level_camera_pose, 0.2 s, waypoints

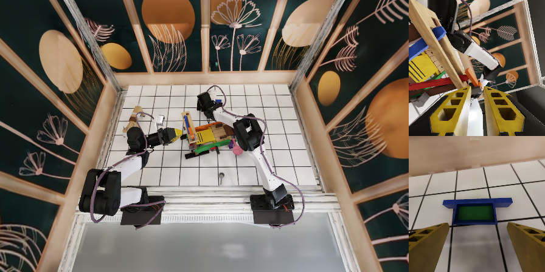R 21 904 752, 3 63 78, 99 6 -9, 92. L -117 714 436, 96 -3 28, 6 -94 -33, 18. Camera 951, -1 86 51, 100 1 0
R505726438503563578599506491092 L471678359596497528506406467018

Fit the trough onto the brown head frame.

R505726438503563578599506491093 L471678359596496529506406467018
